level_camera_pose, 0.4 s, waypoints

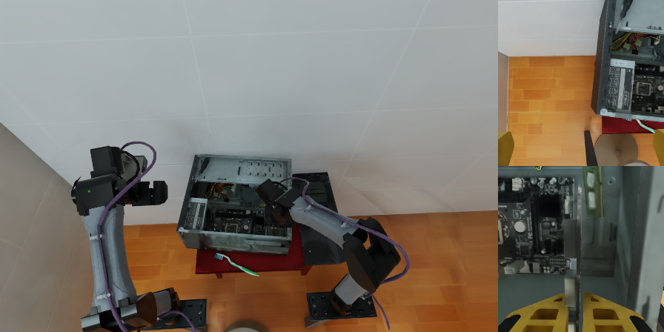R 83 910 387, -4 97 22, 99 6 -9, 4. L -310 680 377, 0 88 48, 100 -2 4, 93. Camera 1108, -1 82 57, 100 2 0
R521727347496597522599506491004 L422670344500588548600498504093

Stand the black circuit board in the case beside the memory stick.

R521732345494597523599508491000 L423670344500588548600498503093
